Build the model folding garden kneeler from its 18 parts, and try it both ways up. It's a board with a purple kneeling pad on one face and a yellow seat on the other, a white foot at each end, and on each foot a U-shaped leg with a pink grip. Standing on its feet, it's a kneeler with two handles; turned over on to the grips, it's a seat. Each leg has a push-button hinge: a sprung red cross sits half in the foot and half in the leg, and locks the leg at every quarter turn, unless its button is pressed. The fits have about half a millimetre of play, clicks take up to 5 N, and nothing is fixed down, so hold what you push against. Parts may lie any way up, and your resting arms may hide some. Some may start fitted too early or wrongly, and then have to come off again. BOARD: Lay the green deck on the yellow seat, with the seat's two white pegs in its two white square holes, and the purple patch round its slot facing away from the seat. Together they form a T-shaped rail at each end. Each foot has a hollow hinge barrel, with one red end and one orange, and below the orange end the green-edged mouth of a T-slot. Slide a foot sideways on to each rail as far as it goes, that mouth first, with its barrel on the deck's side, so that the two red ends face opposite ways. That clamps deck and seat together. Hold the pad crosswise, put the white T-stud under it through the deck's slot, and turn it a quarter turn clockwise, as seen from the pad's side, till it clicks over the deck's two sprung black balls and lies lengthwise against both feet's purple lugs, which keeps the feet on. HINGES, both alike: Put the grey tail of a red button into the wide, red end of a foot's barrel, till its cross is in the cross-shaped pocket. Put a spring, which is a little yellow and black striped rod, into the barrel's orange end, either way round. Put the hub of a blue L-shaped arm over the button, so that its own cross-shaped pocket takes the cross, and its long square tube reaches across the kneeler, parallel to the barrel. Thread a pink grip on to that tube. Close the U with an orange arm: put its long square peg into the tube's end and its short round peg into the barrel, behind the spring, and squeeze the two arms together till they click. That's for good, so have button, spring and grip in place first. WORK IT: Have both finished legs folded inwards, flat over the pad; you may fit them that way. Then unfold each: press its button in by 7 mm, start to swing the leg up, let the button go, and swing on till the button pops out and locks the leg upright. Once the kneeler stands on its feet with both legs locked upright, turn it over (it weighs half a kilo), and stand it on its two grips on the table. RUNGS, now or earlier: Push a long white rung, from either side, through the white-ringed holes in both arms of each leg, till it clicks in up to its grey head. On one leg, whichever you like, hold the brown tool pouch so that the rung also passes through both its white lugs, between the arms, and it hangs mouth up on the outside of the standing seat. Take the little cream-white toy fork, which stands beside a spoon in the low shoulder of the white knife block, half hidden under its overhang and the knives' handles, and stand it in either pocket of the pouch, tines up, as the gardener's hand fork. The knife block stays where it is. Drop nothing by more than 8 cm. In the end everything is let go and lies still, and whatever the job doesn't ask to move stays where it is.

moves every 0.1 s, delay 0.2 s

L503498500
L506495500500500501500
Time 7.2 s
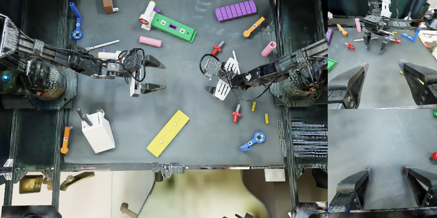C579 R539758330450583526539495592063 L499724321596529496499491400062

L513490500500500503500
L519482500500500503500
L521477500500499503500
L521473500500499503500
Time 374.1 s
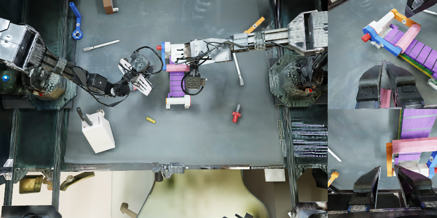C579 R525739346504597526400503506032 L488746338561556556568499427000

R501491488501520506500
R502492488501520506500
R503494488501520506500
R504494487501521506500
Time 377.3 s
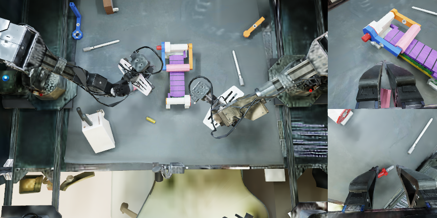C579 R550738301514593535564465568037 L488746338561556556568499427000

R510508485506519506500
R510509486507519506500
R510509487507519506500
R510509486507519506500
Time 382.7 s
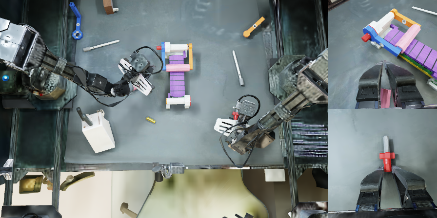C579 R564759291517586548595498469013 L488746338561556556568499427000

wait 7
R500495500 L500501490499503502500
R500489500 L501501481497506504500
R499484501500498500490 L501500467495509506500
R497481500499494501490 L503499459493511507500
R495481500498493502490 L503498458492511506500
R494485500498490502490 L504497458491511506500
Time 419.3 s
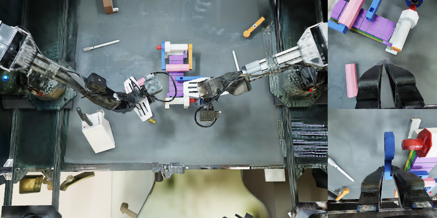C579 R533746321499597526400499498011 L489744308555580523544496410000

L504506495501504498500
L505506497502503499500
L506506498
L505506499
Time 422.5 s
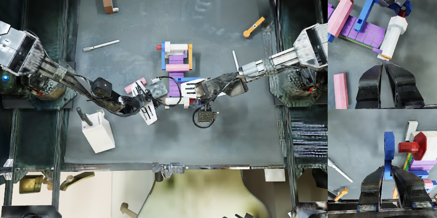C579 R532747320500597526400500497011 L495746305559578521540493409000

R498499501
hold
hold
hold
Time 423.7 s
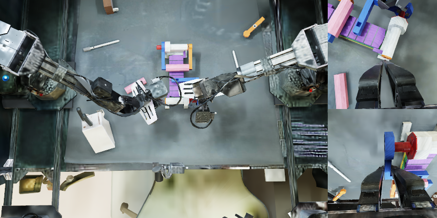C579 R529746319499597525400500497011 L495746305559578521540493409000

R494500501
R494500501
R494500501
R494500500
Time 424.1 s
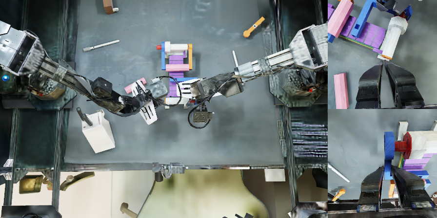C579 R528746319499597525400500498011 L495746305559578521540493409000

R493499501
R494500502
R495500501
R495500501
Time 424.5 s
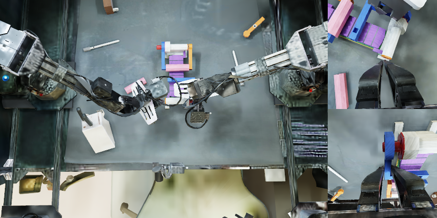C579 R525746319499597525400500498011 L495746305559578521540493409000

R495500501
R494499501
R495499501
R495499500
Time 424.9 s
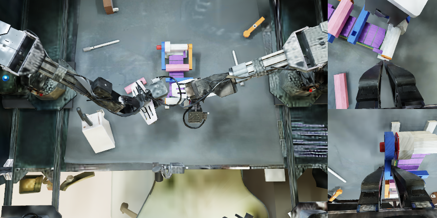C579 R524746319499597525400500498012 L495746305559578521540493409000

R497499501
hold
hold
hold
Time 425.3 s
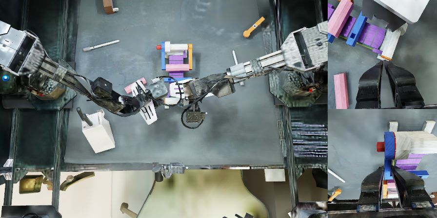C579 R523746319499597525400500498012 L495746305559578521540493409000

L495500500
L489500500
L475500504500499501540
L462503507501498503540
L465503505501499503536
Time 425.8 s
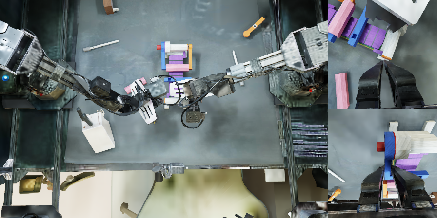C579 R522746319499597525400500498012 L494745306560577521541493409005

L463504507501498505516
L459504510500497506505
L455505512500497507500
L466506508501498506500
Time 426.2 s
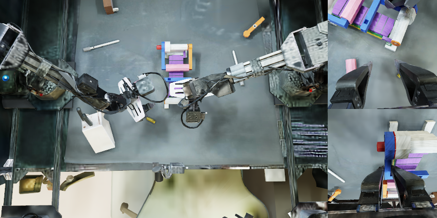C579 R522746319499597525400500498012 L483744308558579522544493410046

L466506509501498506500
L463506510501498506500
L462506511501498506500
L466507509501498506500
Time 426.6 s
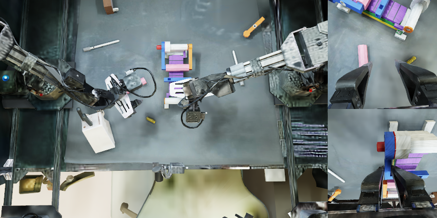C579 R522746319499597525400500498012 L472743311553581523547494412047

L476508506501499505500
L480510506501500505500
L481512507502500505500
L482513507502499504500
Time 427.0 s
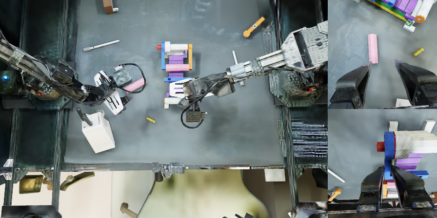C579 R522746319499597525400500498012 L464742313550583524550495413047

L483513507502499504500
L485512506502500504500
L488510505501500504500
L492512504501500503500
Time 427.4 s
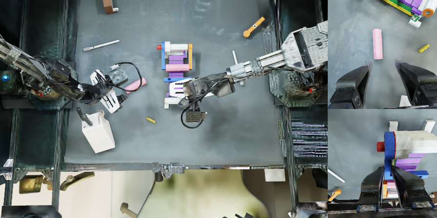C579 R522746319499597525400500498012 L460744315548584525551496414047

L495514504502500503500
L497515505502500503500
L496515505502499503500
L495512505502499503500
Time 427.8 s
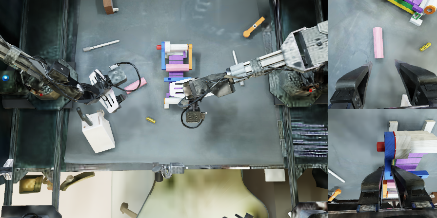C579 R522746319499597525400500498012 L459745315548584524550496413047

L493511504502500504500
L493510504502500504500
L493510504502500504500
L494510504502499503500
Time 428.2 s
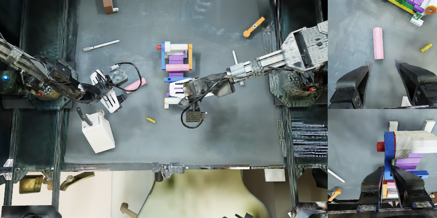C579 R522746319499597525400500498012 L460746315548584524550496414047

L495507503
L497505502
L498503501
hold
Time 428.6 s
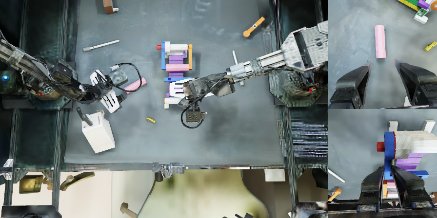C579 R522746319499597525400500498012 L458748316546585525551498414047

hold
hold
hold
L501504501
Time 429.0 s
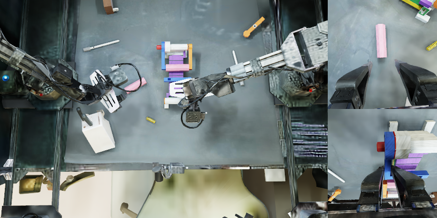C579 R522746319499597525400500498012 L458748316545585526551499414047

L503507502499501500500
L506512504
L507514506
L507511504
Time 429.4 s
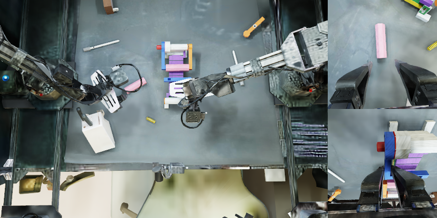C579 R522746319499597525400500498012 L459750316546585525550499414047

L506510503
L505509503499500499500
L504508503
L503506503
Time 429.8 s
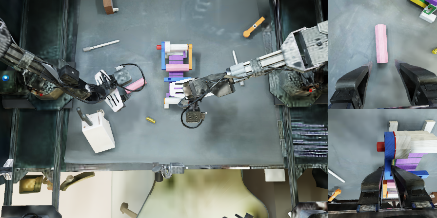C579 R522746319499597525400500498012 L461754318546585525550498413047

L504505502
L504506502
L504506503
L503503501
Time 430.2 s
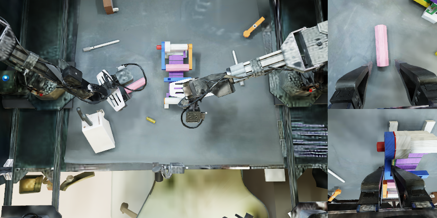C579 R522746319499597525400500498012 L462757318546585524550497413047

L502501502
hold
hold
L501499501500500500460
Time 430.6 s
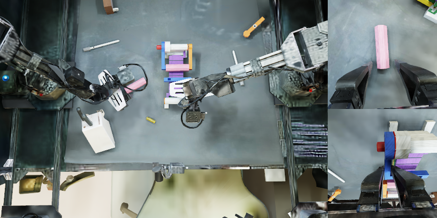C579 R522746319499597525400500498012 L462758319546585524550498413047

L501499500500500500460
L500499500500499500468
L501499500500500499477
L501499500500500500477
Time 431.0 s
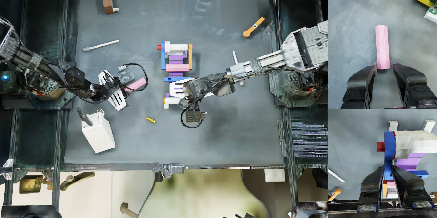C579 R522746319499597525400500498012 L462758319546585524550498413024

L500500499500500500477
hold
hold
hold
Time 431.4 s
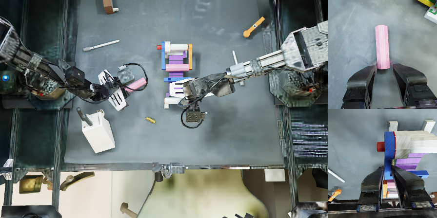C579 R522746319499597525400500498012 L462758319546585524550498413024

hold
L501494499
L501489500
L504480500499504499490
L507475499499507499490
L511477500499512499490
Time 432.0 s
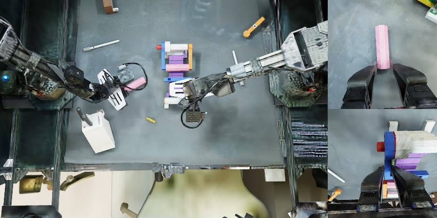C579 R522746319499597525400500498012 L462756319545586524549499413024

L513482501498516499490
L516485501498519499490
L517485501498519499490
L518484500498519498490
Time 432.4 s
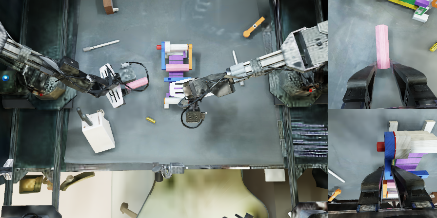C579 R522746319499597525400500498012 L464751320548586517532500405024

L518484500497518498490
L519486501496512498490
L517489502496506498490
L515492502497503497490
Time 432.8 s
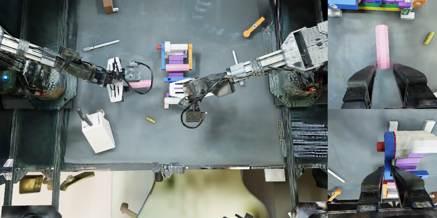C579 R522746319499597525400500498012 L468747321548587504506502400024

L514494501498503498490
L512495502
L512495503
L511497503
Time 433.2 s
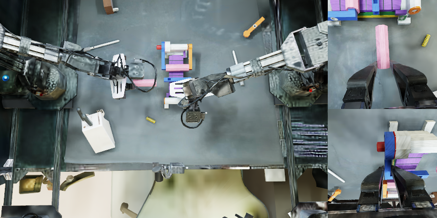C579 R522746319499597525400500498012 L471745322549587500500499400024

L510497503
L509497502
L507496501
L506496500
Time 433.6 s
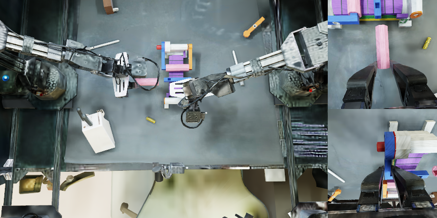C579 R522746319499597525400500498012 L473745323549587499500499400024

L506496500
L506496500
L505497500
L504498501
L503498500
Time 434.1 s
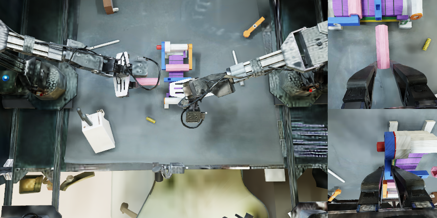C579 R522746319499597525400500498012 L474745324549587499501499400024

L502498500
hold
hold
hold
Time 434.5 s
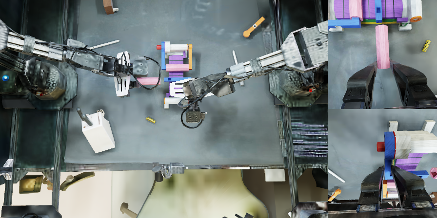C579 R522746319499597525400500498012 L475744324550587499501498400024

L501500500
L501501501500501499490
L502502502
L503502504501500498490
L503503504
L502503503
L501504502
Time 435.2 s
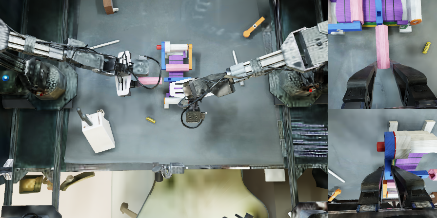C579 R522746319499597525400500498012 L476744324552585499499499400024

L502502502
L503500501
L502500501
hold
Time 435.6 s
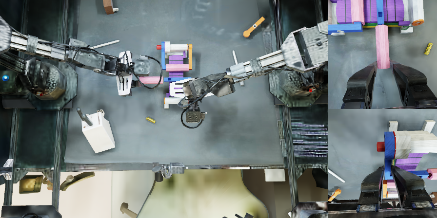C579 R522746319499597525400500498012 L477745325552585499500499400024

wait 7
L501500500
L502500500
L503500500
L503500500
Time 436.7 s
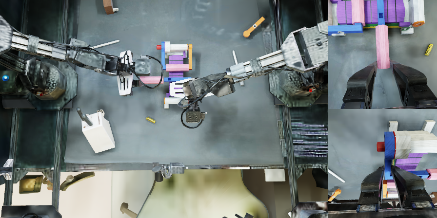C579 R522746319499597525400500498012 L478745325552585499500499400024

L504500500
L504500500
L504500500
L503500500
